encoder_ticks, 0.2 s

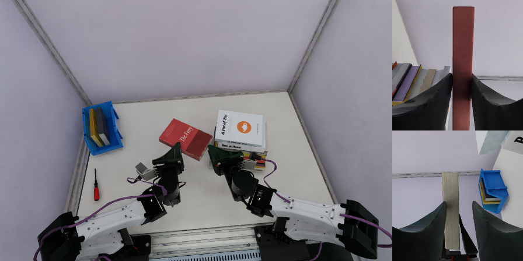R joints 59 62 31 27 48 92, 265 -56 274, 98 20 -4, -4 -2 -100, 32. L joints -64 70 35 34 -67 -90, 282 72 283, 100 7 -1, 1 0 100, 21. Camera -101 14 976, 54 -2 -84, -7 -100 -2
2722,2750,2405,2353,2592,3096,32,1324,2847,2447,2439,1283,1020,21

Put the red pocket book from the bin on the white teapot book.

2720,2764,2423,2365,2562,3101,0,1312,2851,2447,2442,1323,1022,0
